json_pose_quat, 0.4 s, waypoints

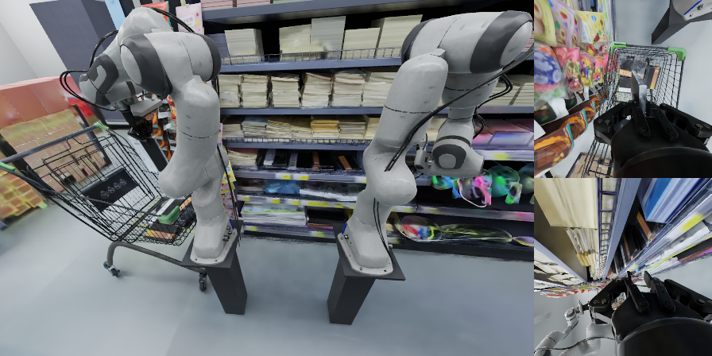R 322 -434 165, 62 70 -35, -23 -26 -94, 35. L 248 647 326, 8 -3 -100, -99 12 -9, 14. Camera -526 -7 689, 80 11 -58, 10 -99 -6
{"right": {"position": [0.322, -0.434, 0.165], "rotation": [0.534, -0.769, 0.290, -0.200], "gripper": 0.035}, "left": {"position": [0.248, 0.647, 0.326], "rotation": [0.020, -0.662, 0.749, -0.040], "gripper": 0.014}}

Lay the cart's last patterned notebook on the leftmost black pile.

{"right": {"position": [0.323, -0.435, 0.165]}, "left": {"position": [0.269, 0.582, 0.339], "rotation": [0.013, -0.654, 0.756, -0.017], "gripper": 0.000}}
